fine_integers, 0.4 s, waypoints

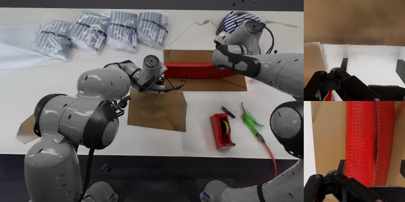R 726 -355 149, 27 1 -96, -96 -3 -27, 88. L 639 24 14, 19 -2 -98, 12 99 0, 81. Camera 154 35 902, 38 0 -92, -1 -100 0
72561,-35498,14870,-21030,20410,-2765,8848,63908,2436,1410,1719,29457,-147,8054

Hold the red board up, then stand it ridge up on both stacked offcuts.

72573,-35694,14126,-21047,20398,-2771,6589,64016,2455,1425,1687,29410,-133,7989
